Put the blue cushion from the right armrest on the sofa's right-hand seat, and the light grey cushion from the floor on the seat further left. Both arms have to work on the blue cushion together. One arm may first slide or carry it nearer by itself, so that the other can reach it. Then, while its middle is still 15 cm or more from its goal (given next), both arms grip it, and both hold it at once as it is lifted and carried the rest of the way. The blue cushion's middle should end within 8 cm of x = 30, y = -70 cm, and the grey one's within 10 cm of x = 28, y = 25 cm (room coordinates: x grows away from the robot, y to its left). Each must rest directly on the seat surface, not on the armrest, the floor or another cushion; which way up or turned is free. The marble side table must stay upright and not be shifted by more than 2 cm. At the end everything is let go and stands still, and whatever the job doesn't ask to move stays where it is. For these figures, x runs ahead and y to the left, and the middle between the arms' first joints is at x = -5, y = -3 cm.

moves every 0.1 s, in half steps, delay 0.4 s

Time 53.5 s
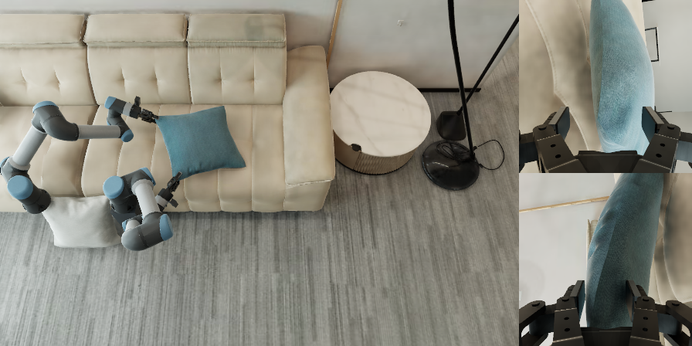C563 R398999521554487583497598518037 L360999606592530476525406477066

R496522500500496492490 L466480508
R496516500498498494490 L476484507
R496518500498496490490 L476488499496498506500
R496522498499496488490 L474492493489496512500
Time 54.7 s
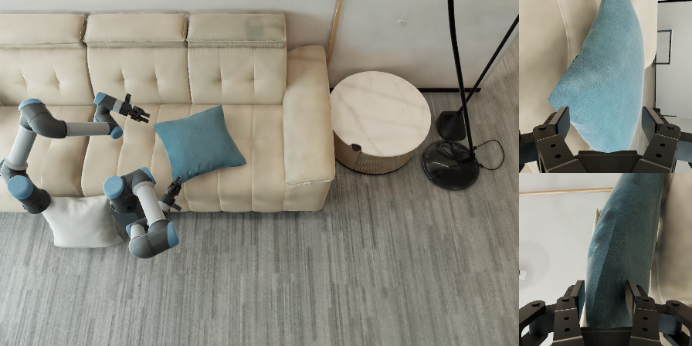C563 R396999520548477585512597519037 L347999606589538476536407487066

R498502502500498498525 L467494488483494519506
R498502504498500498517 L474494493489496514500
R494502492498500498505 L478492495492496510500
R489504481 L480494495492496510500
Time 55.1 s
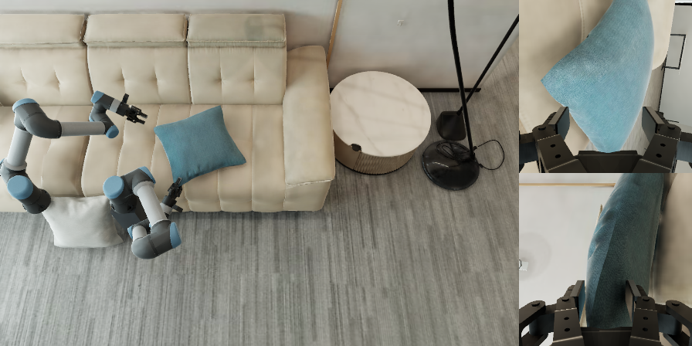C563 R396999520545475586517597520041 L342999604586544474545411496069

R485504469 L478494493489496512500
R485504471 L476494493489496512500
R485504469 L476494493489496512500
R485504471 L476494493489496512500
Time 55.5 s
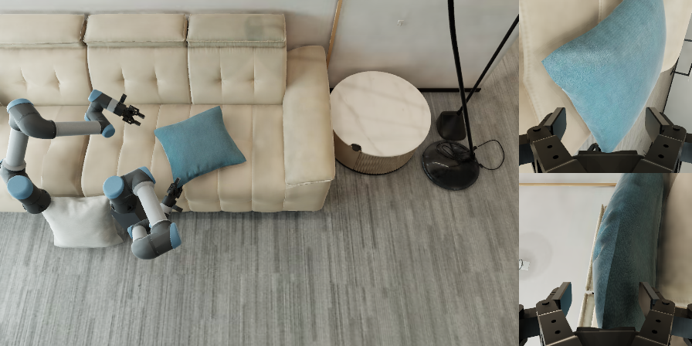C563 R396999519545474585517596520062 L338999602583549473552415504072

R485504469 L478494493489496512500
R485504469 L478494493491494512500
R485504469 L478494493491494512500
R485504469 L478496493491496512500
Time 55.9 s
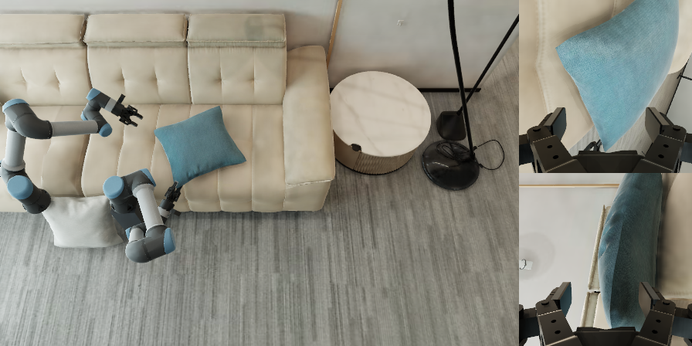C563 R393999513545474585517596521062 L334999600579554471558419511072

R489504477 L482496495492498508500
R501498484498490500500 L478494493489496512506
R511492488498480502500 L472494491487494513506
R515488489498472502500 L467492486485494519506
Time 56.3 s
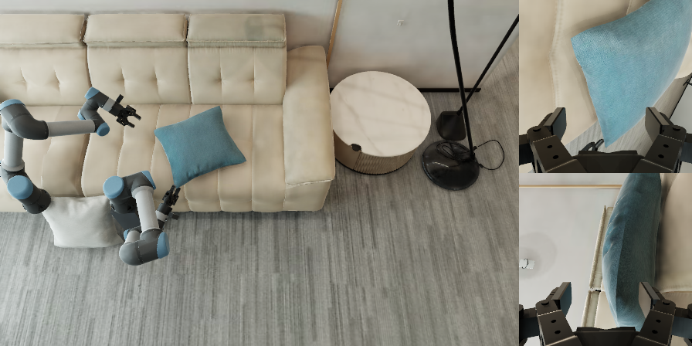C563 R391999508545474585517596521062 L331999599576557470564425517072

R510492492498480502500 L474494491489496514500
R510492494498480500500 L474494491487496513500
R510492492498480500500 L472494491487494513500
R514488491498474500500 L467494488483494517500
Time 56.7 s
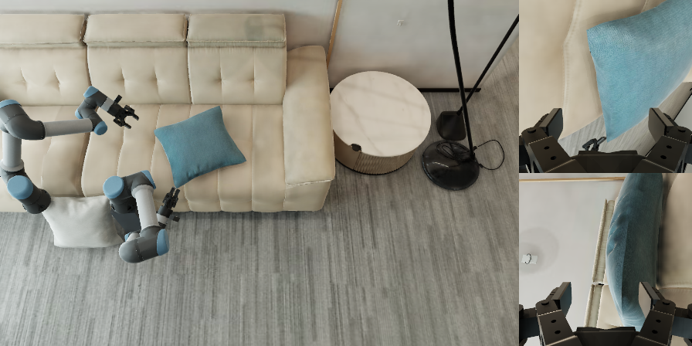C563 R391999505539474588514596522062 L327999597572561467569432524078

R510492492498480500500 L474494491489496514500
R510490494498480500500 L474494491489496514500
R510490492498480500500 L474492491489494514500
R512488493498476502500 L471492489485494515500
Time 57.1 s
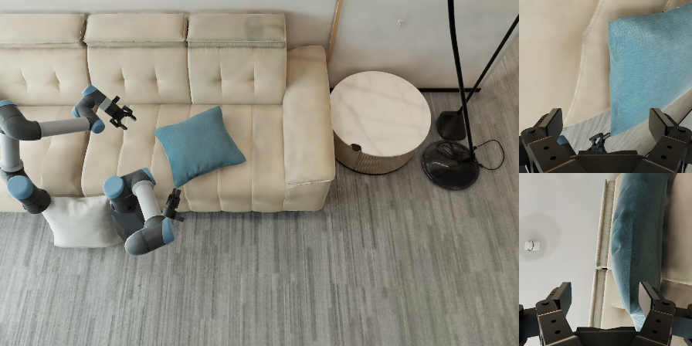C563 R393999503528474592510596524062 L323999595567565464574441531079

R510490492498480500500 L474494491487496513500
R508490494500482500500 L476494493489496512506
R508492494500484500500 L480494493491496512506
R508492496498482500500 L480492495492496510506
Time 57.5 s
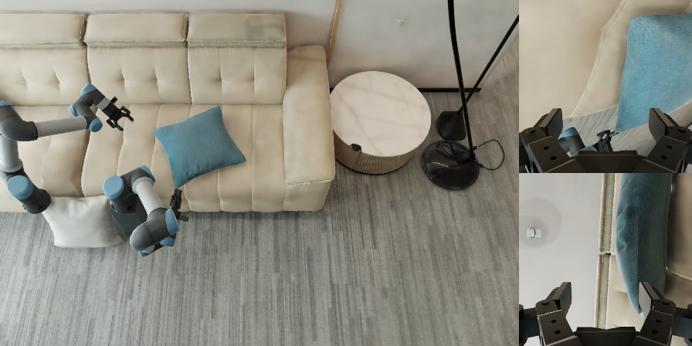C563 R395999502516473595506596526062 L319999593562568460578451538079

R508492496498484500500 L482494495492496510500
R506492496498486498500 L482492495492496508500
R506494496498488500500 L486492495494496508500
R504496498498492498500 L488490497496498506500
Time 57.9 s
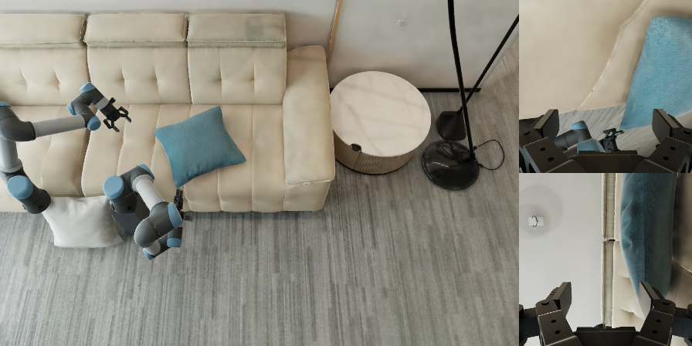C563 R397999500506472596502596528062 L315999591557569456581460543085

R502486500 L494480502
R500476500 L498468502
R500466500 L500458504
R500474502 L500466502
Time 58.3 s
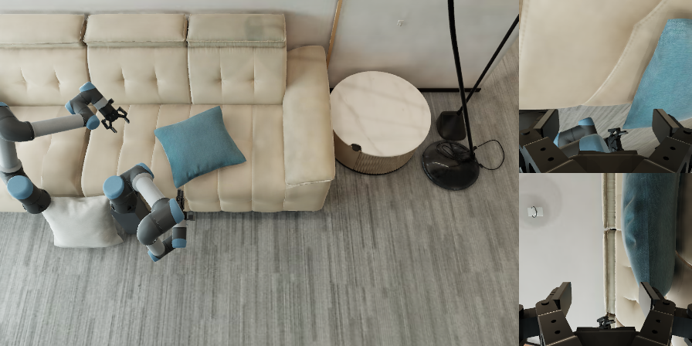C563 R398999499499472596499596528062 L312999590554570454582467546085

R500486502 L500478502
R498496502 L498490502
L498492502
L500492502
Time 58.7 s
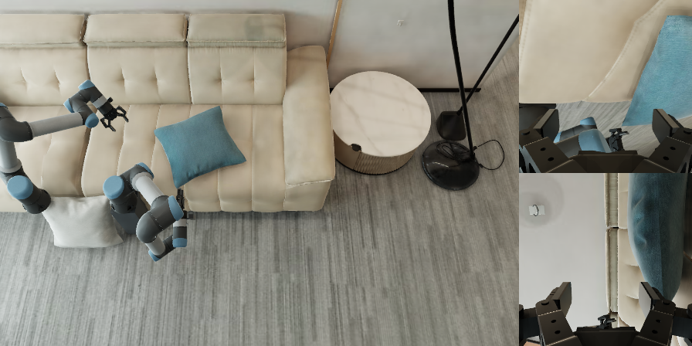C563 R398999499498472596499596528062 L312999590554570453583468547085

L500492502
L500492502
L498494502
L498494502
L498496502
L500496500
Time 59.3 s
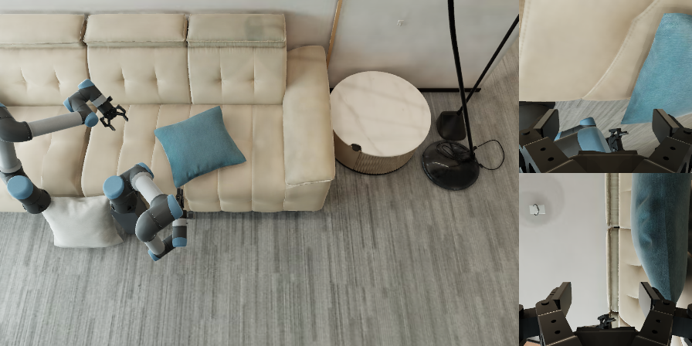C563 R398999499498472596499596528062 L312999590554570453582468547085

L500496500
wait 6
L500500498
L503504486498498504500
L503512470496496508500
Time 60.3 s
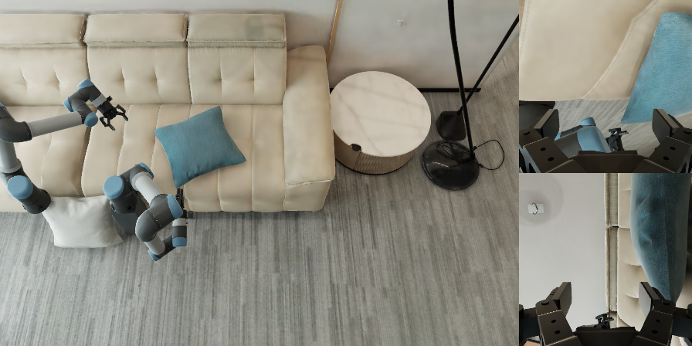C563 R398999499497473596499596527062 L312999590554570454582468547085

L506518452491494516500
L505524436491492520500
L506530422489488526500
L502536410489486528500
L501538402487484531500
L495542394486482533500
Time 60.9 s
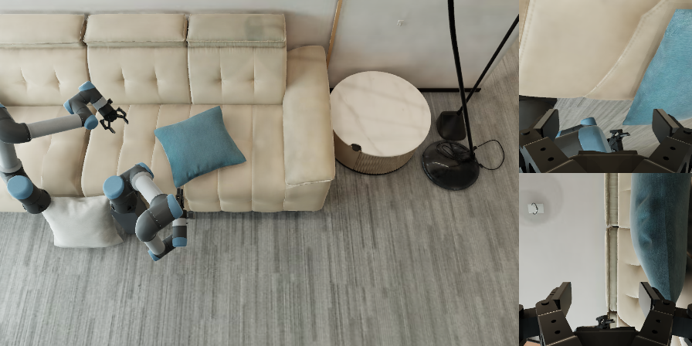C563 R398999499497473596499596527062 L312999585551572453583474550085

L489544387488480537500
L483548383490478540500
L478548381492478540500
L469550382494476540500
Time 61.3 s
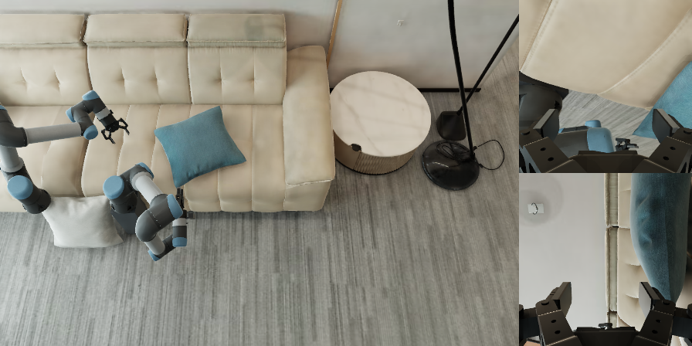C563 R398999499497473596499596527062 L313999569542577452581492558085

L463550386498474540500
L457550390500472540500
L451550396502472538500
L446548403504472536500
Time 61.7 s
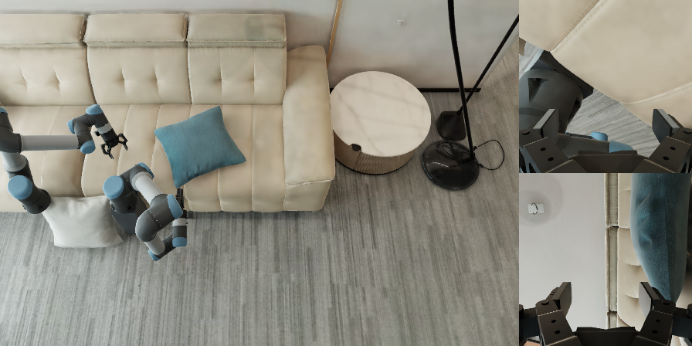C563 R398999499497473596499596527062 L310999548530582452571515569085

L442546411506472534500
L442544419508472532500
L441542427509472528500
L443540437511474525500
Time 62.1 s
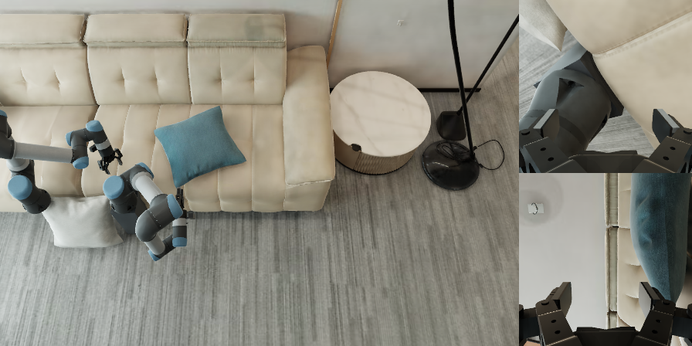C563 R398999499497473596499596527062 L302999529517588456553530580085

L444536447511476523500
L448534456511478521500
L452530464509480516500
L457526470507482512500
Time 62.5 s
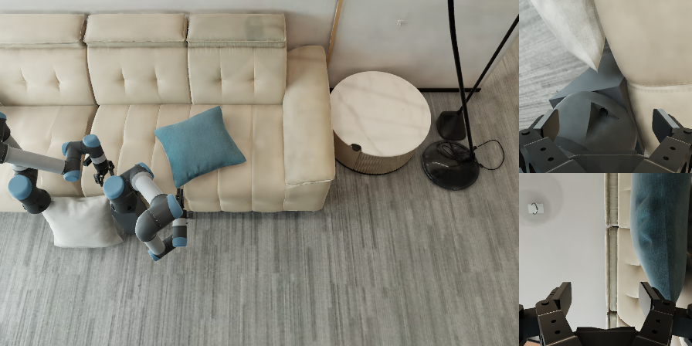C563 R398999499497473596499596527062 L292999515506593463532533589085

L465520478508486510500
L475516485506490508500
L484510491504494504500
L490506496
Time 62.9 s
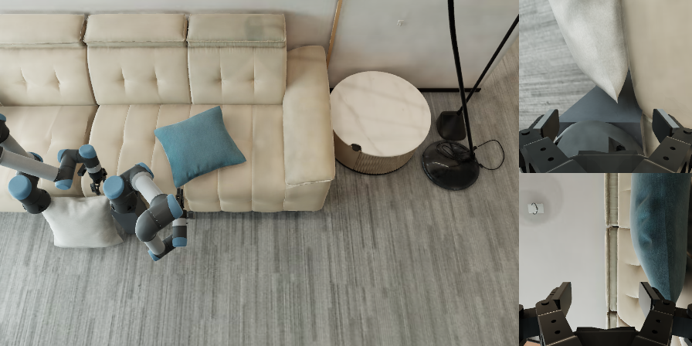C563 R398999499497473596499596527062 L283999507500595469516530594085

L496504498
L496504498
L498502500
L496502500
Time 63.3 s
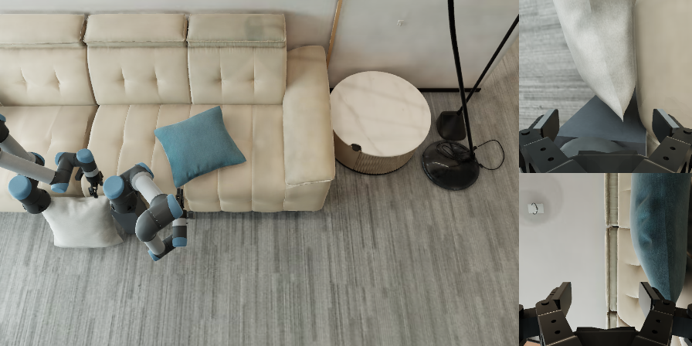C563 R398999499497473596499596527062 L279999505498596472509528596085

L498502500
L498504500
L498504500
L498504500
L498504500
L498504500
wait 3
L498512494
L500522490
L501530486
L503530486
L501532486
L503532486500500502500
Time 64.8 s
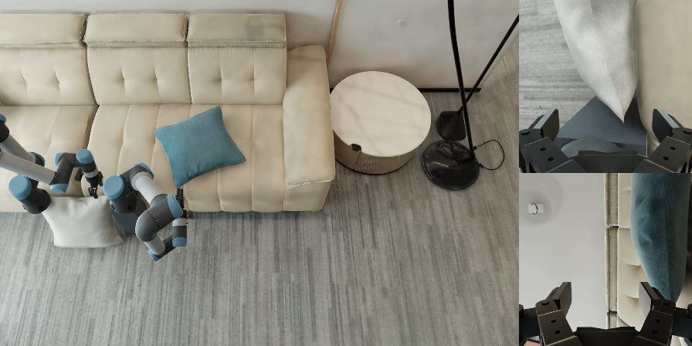C563 R398999499497473596499596527062 L279999504498596472508528596085

L501530486
L501530488
L498530490
L498532490
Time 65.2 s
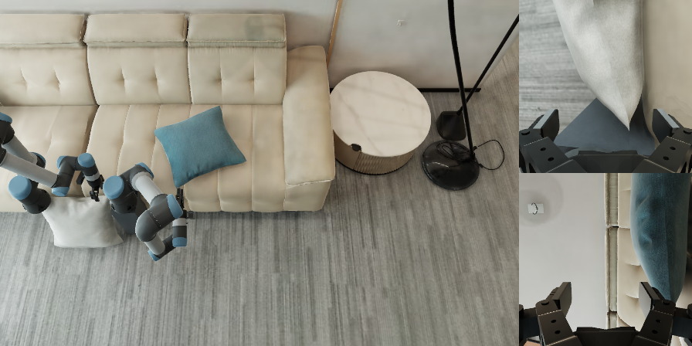C563 R398999499497473596499596527062 L280999502498596472508528596085

L498532490
L498530490
L499526486
L497524482
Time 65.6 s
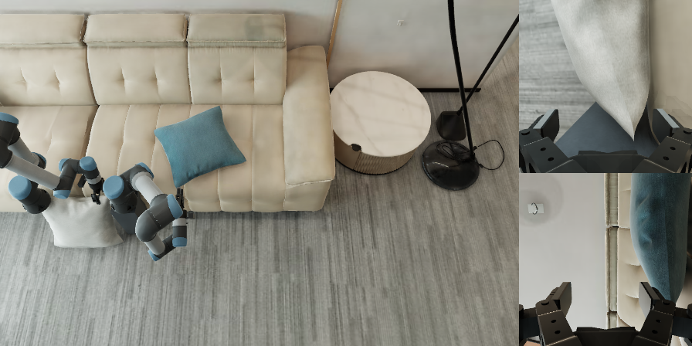C563 R398999499497473596499596527062 L280999500498596472508528596085

L495524478
L495524478
L495522480
L495522482
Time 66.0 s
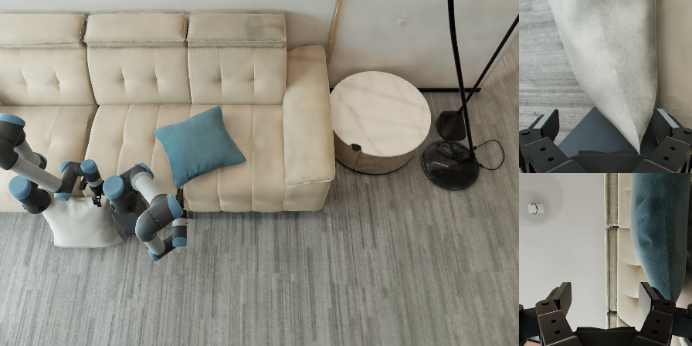C563 R398999499497473596499596527062 L280999498498596472508528596085

L495520484
L495518484
L497514486
L496512490
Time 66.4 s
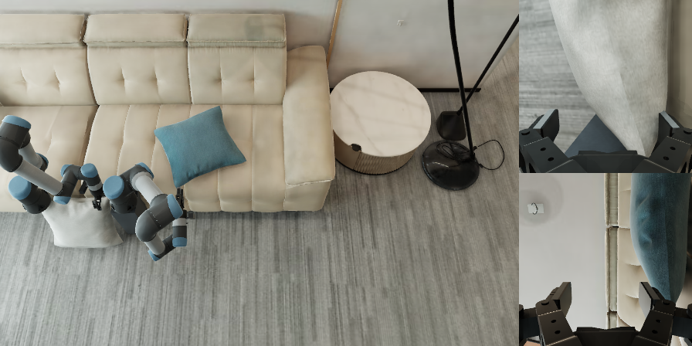C563 R398999499497473596499596527062 L279999494498596472508528596085

L496510490
L496510492
L496510490
L496510492
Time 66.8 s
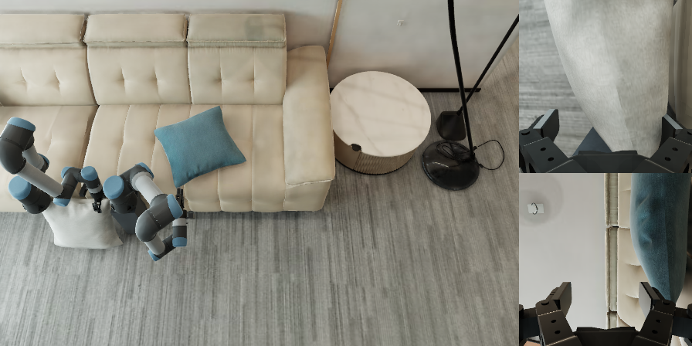C563 R398999499497473596499596527062 L279999492498596472508528596085

L496510492
L496510492
L496508492
L496508494
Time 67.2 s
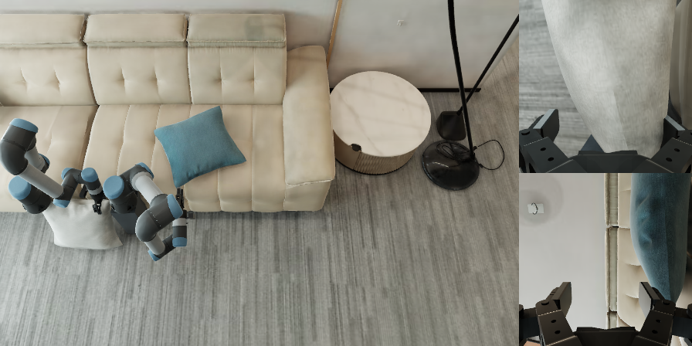C563 R398999499497473596499596527062 L278999490498596472508528596085

L496506496
L496506496
L496506494
L496506494
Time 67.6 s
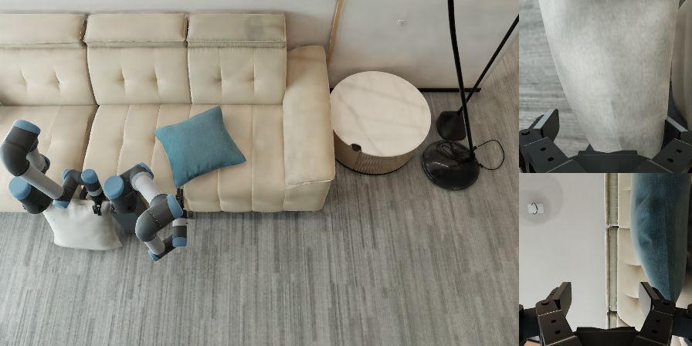C563 R398999499497473596499596527062 L278999489498596472508528596085

L498506496
L498504496
L498506496
L498504494
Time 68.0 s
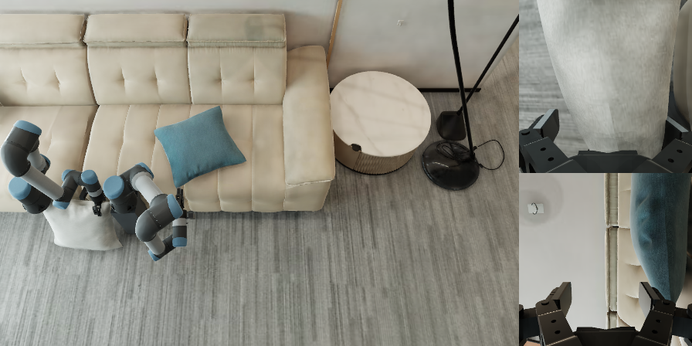C563 R398999499497473596499596527062 L278999488498596472508528596085

L498506496
L498504496
L498506496
L498504496
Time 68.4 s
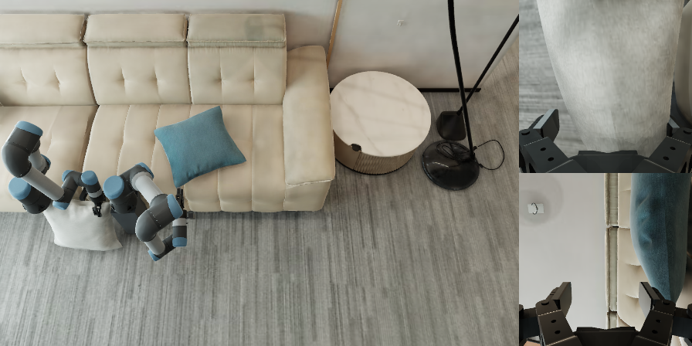C563 R398999499497473596499596527062 L278999487498596472508528596085

L496504496
L496502498
L496502498500500502460
L498502500500500502460
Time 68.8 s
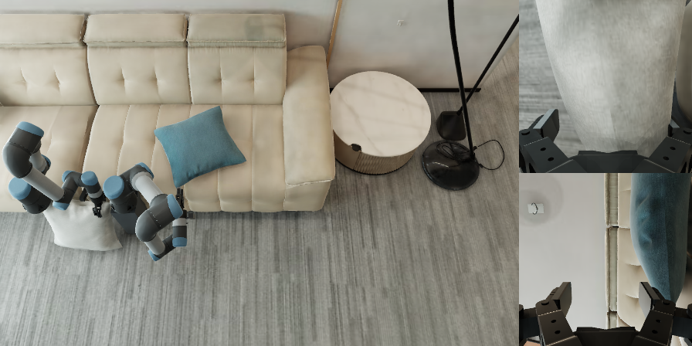C563 R398999499497473596499596527062 L278999487498596472508528596085

L498502500500500502460
L498502500500500502460
L498502498500500502460
L498502498500500502460
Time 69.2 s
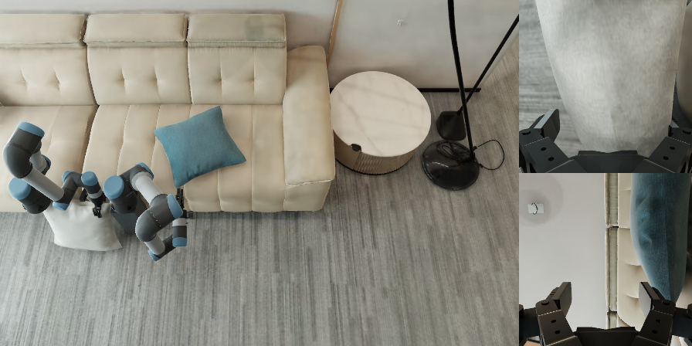C563 R398999499497473596499596527062 L278999487498596472508528596077

L498502500500500500460
hold
hold
hold
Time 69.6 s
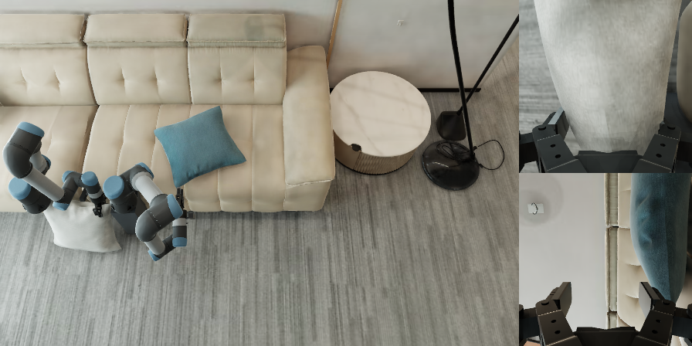C563 R398999499497473596499596527062 L278999487498596472508528596066

hold
hold
hold
hold
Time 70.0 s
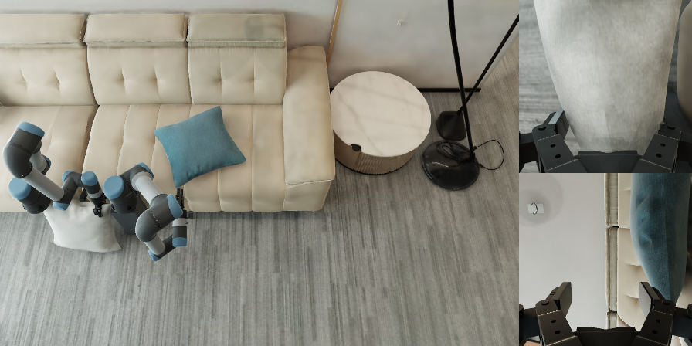C563 R398999499497473596499596527062 L278999487498596472508528596066

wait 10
L499496488500504500490
L499492478500506500490
L500488468500510498490
L501486470500508498490
L503484468500508496490
L505484470500508496490
L505484468500508496490
L505486474500506496490
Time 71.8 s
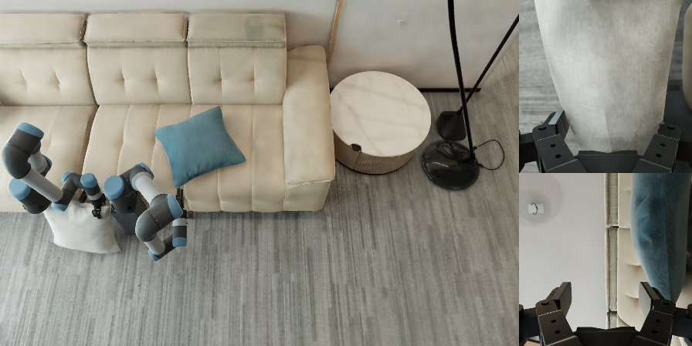C563 R398999499497473596499596527062 L278999483498596472512528595066

L509486474498508496490
L513488473498508496490
L518488467496510496490
L518490467498510498490
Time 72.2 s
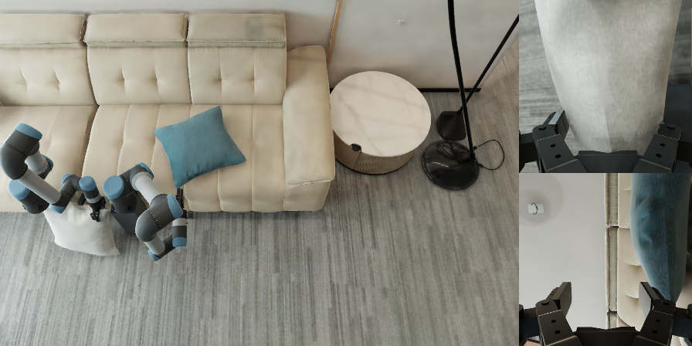C563 R398999499497473596499596527062 L278999478498596473517527595066

L518490467496510498490
L516490467498510498490
L516490467496510498490
L515490471498510498490
